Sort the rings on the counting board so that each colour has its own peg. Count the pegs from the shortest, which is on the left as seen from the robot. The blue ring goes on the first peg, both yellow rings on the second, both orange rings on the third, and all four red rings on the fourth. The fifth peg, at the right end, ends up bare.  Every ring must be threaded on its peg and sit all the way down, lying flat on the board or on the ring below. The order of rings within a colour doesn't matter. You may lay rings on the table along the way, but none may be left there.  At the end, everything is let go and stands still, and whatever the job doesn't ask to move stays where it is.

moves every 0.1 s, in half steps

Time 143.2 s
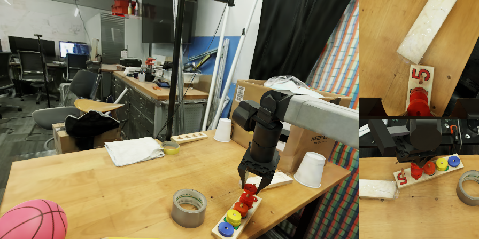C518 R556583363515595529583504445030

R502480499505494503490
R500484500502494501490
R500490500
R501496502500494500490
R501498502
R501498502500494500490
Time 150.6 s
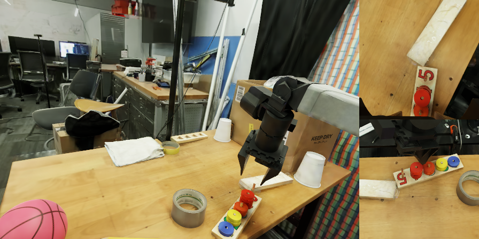C518 R555575364509592537585512448051

hold
hold
hold
hold
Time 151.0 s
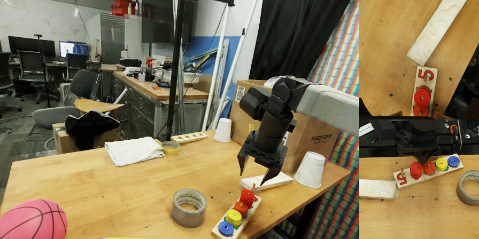C518 R555575364510592537585512448051

hold
hold
hold
hold
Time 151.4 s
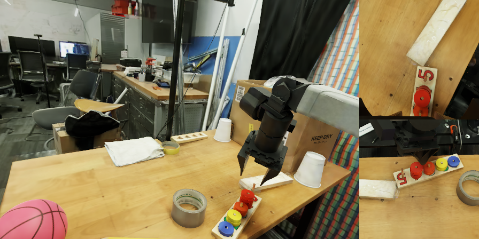C518 R555575364510592537585512448051

done
